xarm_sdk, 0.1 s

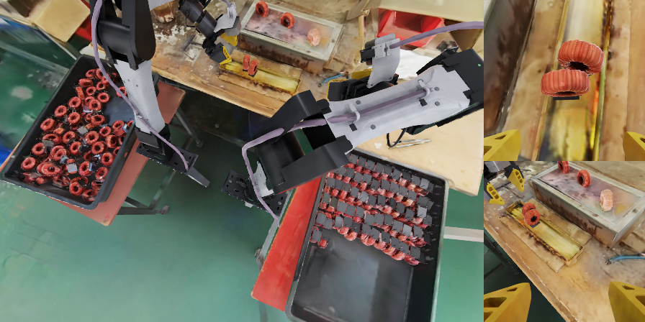R 290 -259 267, 60 62 -51, 71 -70 -1, 54. L 403 95 107, 10 -67 -74, -99 -17 2, 70. Camera -77 -168 654, 23 12 -96, 41 -91 -1
right.set_servo_cartesian([290.0, -259.5, 266.8, -178.3, -59.5, 43.9])
right.set_gripper_position(488)
left.set_servo_cartesian([403.4, 94.6, 106.6, 178.4, -42.5, -79.1])
left.set_gripper_position(632)

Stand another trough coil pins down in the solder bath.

right.set_servo_cartesian([290.1, -259.6, 266.9, -178.2, -59.5, 43.8])
right.set_gripper_position(485)
left.set_servo_cartesian([409.1, 78.8, 104.4, 178.5, -44.6, -80.3])
left.set_gripper_position(629)
